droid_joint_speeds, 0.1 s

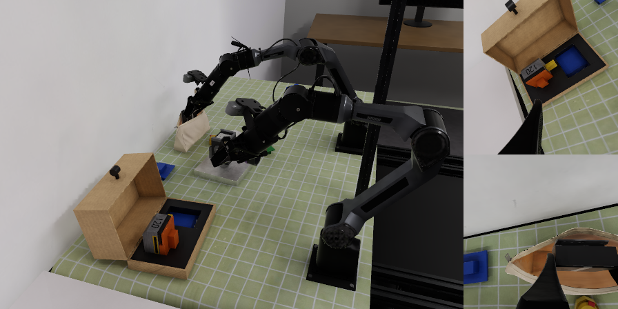R joints 16 126 -105 -9 39 32, 554 -159 120, 59 9 -80, -13 -97 -21, 60. L joints 0 55 -52 0 48 32, 259 307 253, 71 -2 -70, -36 -87 -34, 81. Camera 0 1059 745, 27 -81 -52, -95 -32 0

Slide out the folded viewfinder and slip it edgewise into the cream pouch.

[0.00, 0.01, 0.03, -0.01, -0.04, 0.01, 0.81, 0.00, 0.00, 0.00, 0.00, 0.00, 0.00, 0.19]
